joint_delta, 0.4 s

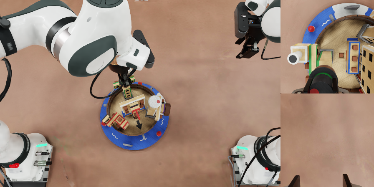R joints 3 -24 14 -144 7 120 -69, 390 -396 272, 0 0 -100, 99 -15 0, 65. L joints 23 -21 -79 -122 -23 114 24, 251 69 283, -3 0 -100, -93 -38 2, 32. Camera 0 1 849, 32 1 -95, 1 -100 0

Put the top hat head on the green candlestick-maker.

R500500500500500500500501 L501501496492500511502468
